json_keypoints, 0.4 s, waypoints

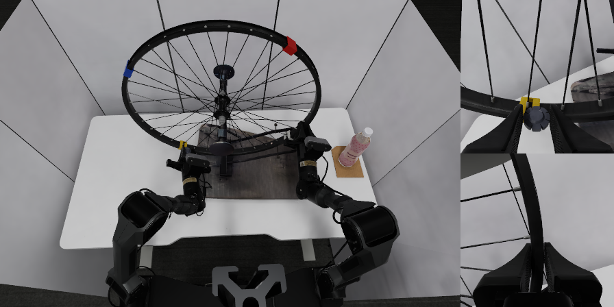R 446 -251 287, 99 -6 13, -2 -95 -30, 13. L 438 148 158, 98 14 -14, 5 -86 -52, 28. Camera -81 11 1035, 50 -2 -87, -4 -100 0
{"right": {"points": [326.8, -244.1, 271.6, 446.0, -234.9, 291.6, 445.5, -266.4, 281.8]}, "left": {"points": [320.6, 131.5, 174.6, 439.4, 127.4, 145.5, 437.1, 168.6, 170.4]}}

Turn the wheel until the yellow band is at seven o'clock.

{"right": {"points": [329.8, -243.4, 273.0, 448.7, -236.3, 293.2, 448.5, -262.7, 284.9]}, "left": {"points": [311.8, 120.8, 168.0, 428.4, 114.2, 138.9, 429.8, 132.4, 147.1]}}
